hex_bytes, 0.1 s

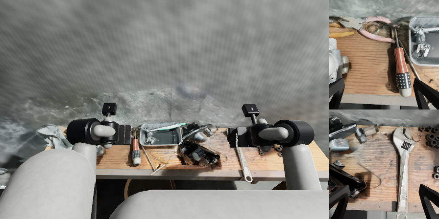R 284 516 353, -2 85 53, 100 1 3, 89. L -190 516 364, -2 84 54, 100 0 4, 89. Base. Camera 671, -1 71 70, 100 1 0

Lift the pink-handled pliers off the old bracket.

80080080080080080001F800800800800800800034843805800
